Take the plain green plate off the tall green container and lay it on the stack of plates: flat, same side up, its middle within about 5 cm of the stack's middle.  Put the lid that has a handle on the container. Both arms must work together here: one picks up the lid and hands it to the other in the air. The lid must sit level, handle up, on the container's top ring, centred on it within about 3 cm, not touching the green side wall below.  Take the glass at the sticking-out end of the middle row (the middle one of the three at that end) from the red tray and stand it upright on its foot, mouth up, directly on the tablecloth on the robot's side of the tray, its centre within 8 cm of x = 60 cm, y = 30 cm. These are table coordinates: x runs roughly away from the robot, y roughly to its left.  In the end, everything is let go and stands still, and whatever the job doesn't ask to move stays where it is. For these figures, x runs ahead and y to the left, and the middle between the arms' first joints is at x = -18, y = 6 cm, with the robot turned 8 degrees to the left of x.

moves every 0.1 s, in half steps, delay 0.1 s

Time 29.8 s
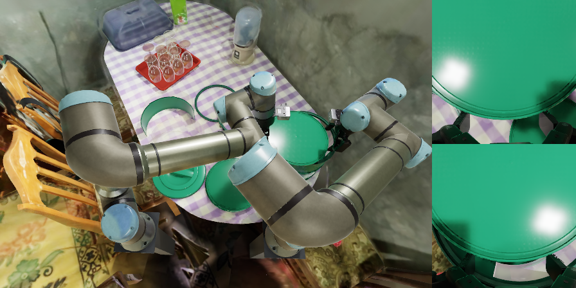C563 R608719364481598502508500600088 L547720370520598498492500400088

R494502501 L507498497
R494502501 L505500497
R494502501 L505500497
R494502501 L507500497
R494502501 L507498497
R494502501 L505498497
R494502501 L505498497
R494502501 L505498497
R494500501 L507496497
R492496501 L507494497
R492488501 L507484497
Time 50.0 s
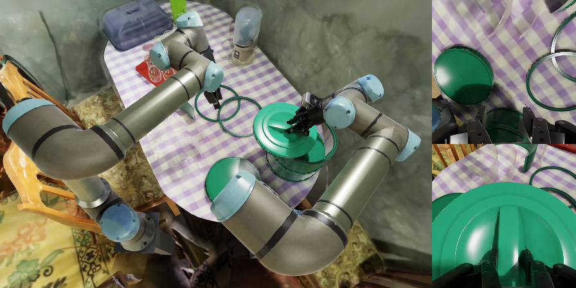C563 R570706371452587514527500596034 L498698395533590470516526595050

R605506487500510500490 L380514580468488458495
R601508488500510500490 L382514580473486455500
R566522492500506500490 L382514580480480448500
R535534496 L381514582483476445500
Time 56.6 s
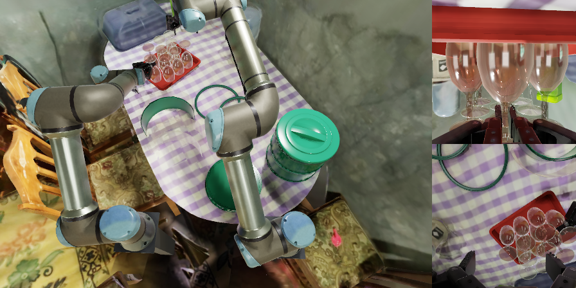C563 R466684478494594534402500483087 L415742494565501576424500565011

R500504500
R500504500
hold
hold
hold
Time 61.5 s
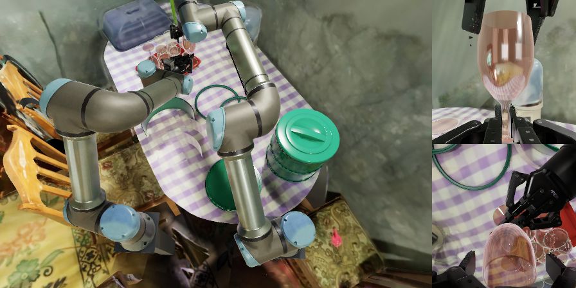C563 R467700482494594534402500483087 L469720484557500582582500443011

R502524500
R500508500
hold
R500496498500500500460
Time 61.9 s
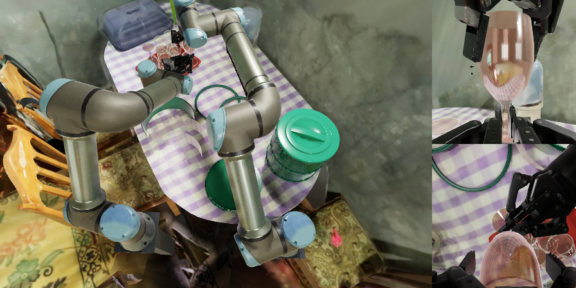C563 R467704482494594534402500483087 L469720484557500582582500443011

R500496498500500500460
R500496498500500500460
R500496498500500500460
R500496498500500500460
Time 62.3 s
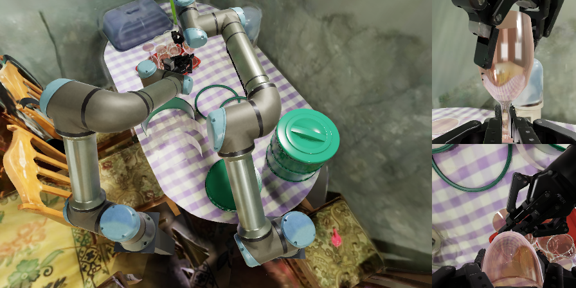C563 R467704482494594534402500483063 L468720484557500582582500443011

R500496500500500500460
R500498500500500500460
hold
hold
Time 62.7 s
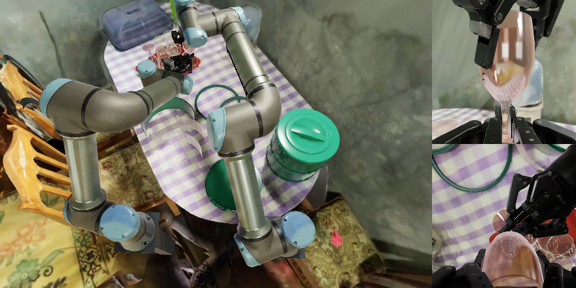C563 R467704481494594534402500483063 L469719484557500582582501443011

L500502498498500500515
L500502498498500500515
L500502498498500500515
L500498500500500500507
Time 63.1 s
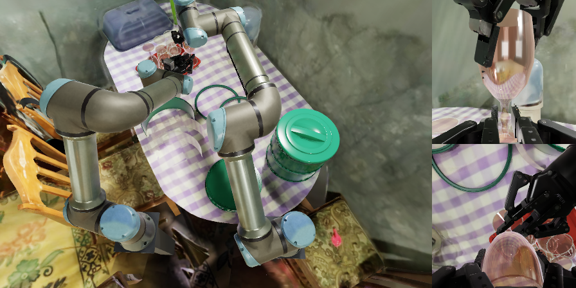C563 R467704482494594534402500483063 L468720484557500582582500443022

L492498487
L482498475
L458498445
L441498424
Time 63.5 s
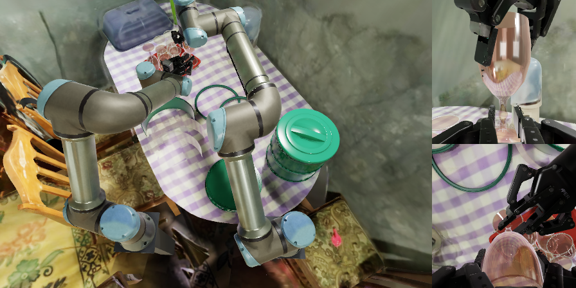C563 R467704482494594534402500483063 L467720481557501582582500443026

L406490416
L386482427
R498512500 L373478443
R498524500 L382480451
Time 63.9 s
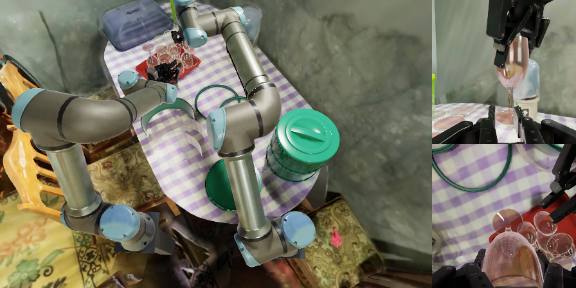C563 R467704482494594534402500483063 L450718467557501582582500443026

R496554501 L414486468
R494574501 L443490477
R494590501 L475496490
R496592499 L488496496
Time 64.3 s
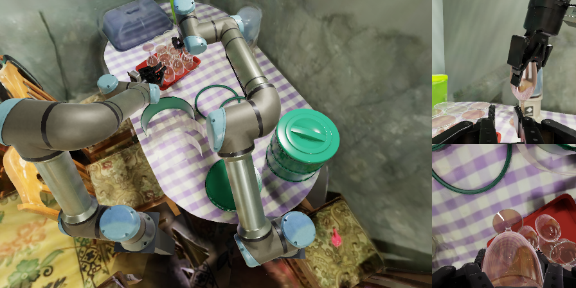C563 R466714482494594534402500482063 L436716462557500582582500443026

R500596500
R500594500
R500594500
R500592500
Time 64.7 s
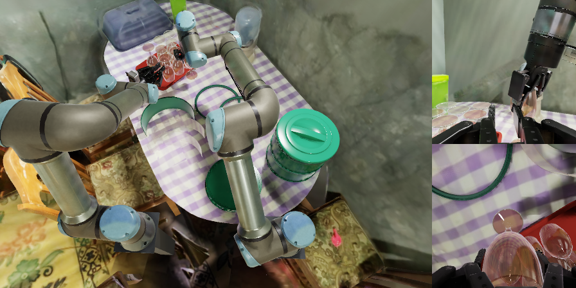C563 R466730482494594534402500482063 L435716461557500582582500443026

R500578500
R502560500
R502540500
R502530500
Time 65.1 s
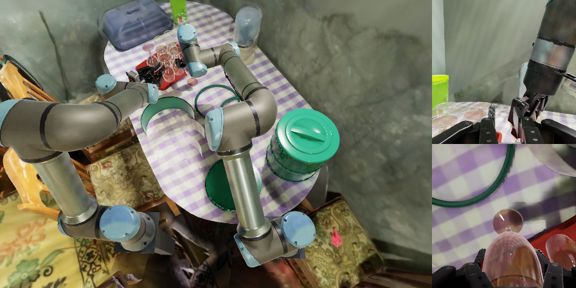C563 R466743481494594534402500482063 L435716461557500582582500443026

R500518500
R502514500
R502510500
R502508500
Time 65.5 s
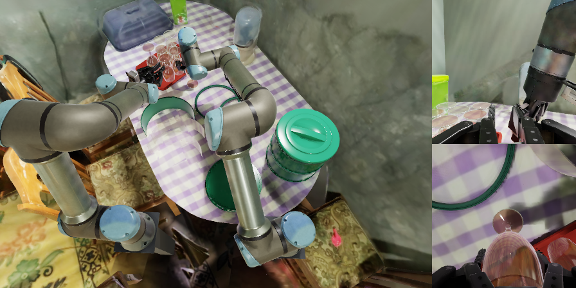C563 R466745482494594534402500482063 L435716461557500582582500443026

R500506500
R500504500
hold
hold
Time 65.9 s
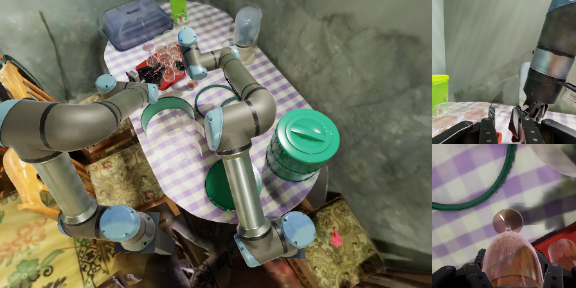C563 R466746481494594534402500483063 L435716461557500582582500443026

hold
R500500500
R500502500
R500504500
R500506500
R500504500
R500506500
R500506500
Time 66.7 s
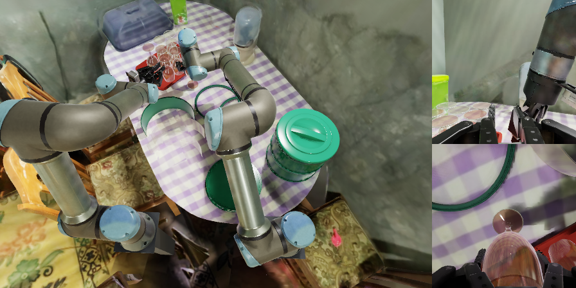C563 R466746482494594534402500483063 L435716461557500582582500443026

R500508500
R500500500
hold
hold
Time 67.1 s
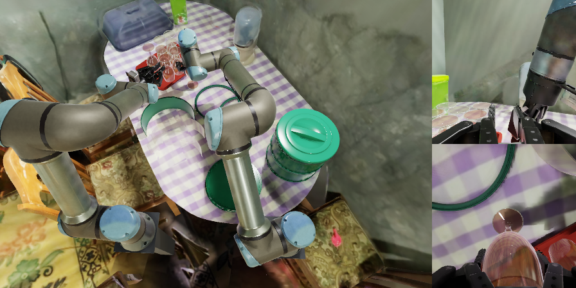C563 R466747482494594534402500483063 L435716461557500582582500443026

hold
hold
R500500500500500500525
R500502500500500500525
